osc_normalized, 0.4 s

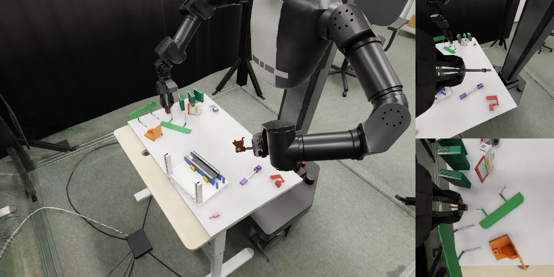R 308 -468 40, 1 0 -100, 99 -10 1, 14. L 212 126 176, -32 -54 -78, 29 73 -62, 10. Camera 788 645 964, -40 -59 -70, -83 56 0

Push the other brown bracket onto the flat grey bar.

[0.001, 0.006, 0.038, 0.002, -0.004, 0.000, 1.00, 0.000, 0.000, 0.000, 0.000, 0.000, 0.000, 1.00]
